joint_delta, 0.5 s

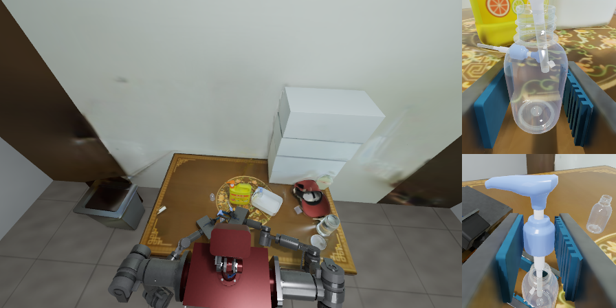R joints 134 -79 4 79 15 -6 -147, 396 76 116, 35 89 -30, 93 -37 -1, 21. L joints -68 -94 117 -104 -50 24 67, 396 76 39, 67 -71 -24, -73 -69 0, 32. Camera -114 -7 1245, 68 4 -73, 8 -100 1

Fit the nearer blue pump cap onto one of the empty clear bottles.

R495497500488499510497494 L497500496498508508493494
